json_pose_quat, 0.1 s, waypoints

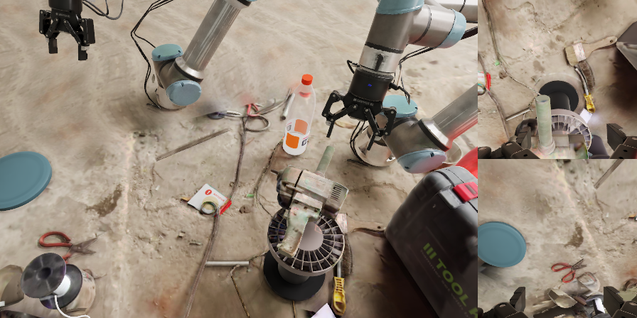R 373 -461 424, 48 1 -88, -1 100 1, 88. L 350 279 361, 41 -3 -91, 7 100 0, 87. Camera 926 230 943, -59 -23 -78, -36 93 0
{"right": {"position": [0.373, -0.461, 0.424], "rotation": [0.249, -0.004, 0.968, 0.006], "gripper": 0.088}, "left": {"position": [0.350, 0.279, 0.361], "rotation": [0.210, 0.034, 0.977, -0.009], "gripper": 0.087}}

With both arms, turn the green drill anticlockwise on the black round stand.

{"left": {"position": [0.333, 0.245, 0.351], "rotation": [0.212, 0.043, 0.976, -0.010]}}
